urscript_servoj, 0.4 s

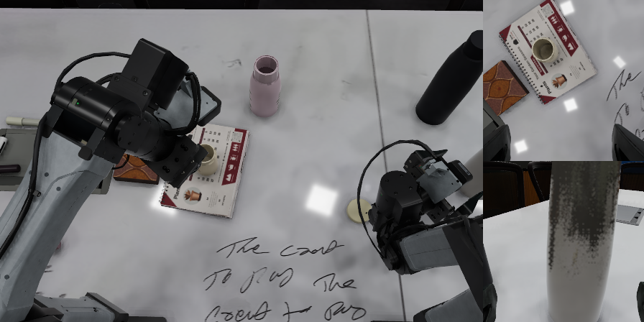R joints 21 95 14 65 79 13, 288 -355 128, 53 -85 -5, -85 -53 4, 97. L joints -29 83 98 -85 1 13, 254 147 283, 29 -18 -94, -66 -75 -6, 71. Camera -47 33 900, 42 2 -91, 2 -100 -1
servoj([0.3664, 1.6525, 0.2504, 1.1336, 1.3728, 0.2205]) # right
rq_move(3) # right
servoj([-0.5016, 1.4435, 1.7156, -1.4876, 0.0148, 0.2305]) # left
rq_move(71) # left

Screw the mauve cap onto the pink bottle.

servoj([0.6870, 1.5609, 0.2098, 1.0275, 1.3399, 0.4218]) # right
rq_move(0) # right
servoj([-0.2359, 1.3609, 1.5158, -1.4915, 0.0423, -0.1925]) # left
rq_move(70) # left
